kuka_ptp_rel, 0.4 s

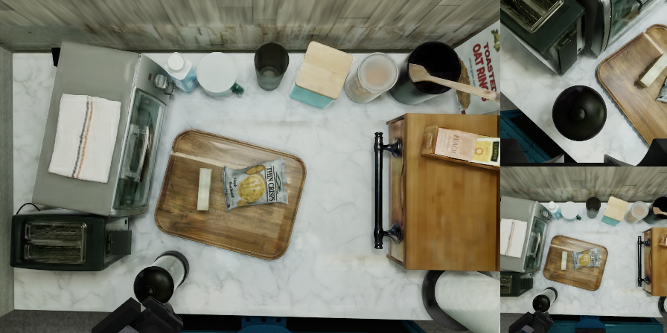R joints 50 87 98 -72 5 9, 210 238 258, 37 31 -88, 64 -77 1, 47. Camera 510 38 1059, 4 1 -100, 1 -100 -1

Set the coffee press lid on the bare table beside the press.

PTP_REL {A1 -0.28, A2 3.66, A3 0.18, A4 3.58, A5 -0.15, A6 -0.25}
GRIP(47.1)
